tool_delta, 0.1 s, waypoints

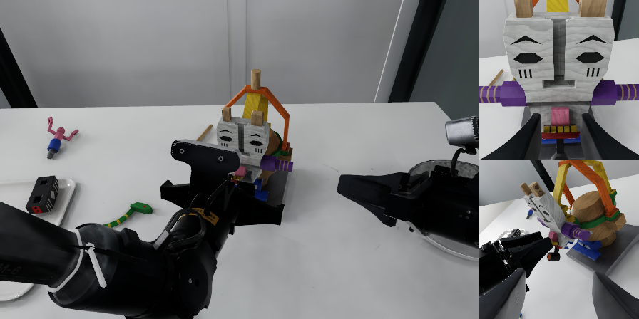R 143 278 280, -69 28 66, 69 52 50, 49. L -10 337 357, 27 27 92, 96 1 -28, 31. Camera 470, -1 65 76, 100 1 0

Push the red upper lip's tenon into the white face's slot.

R500501500500499499501 L483466440490483497501
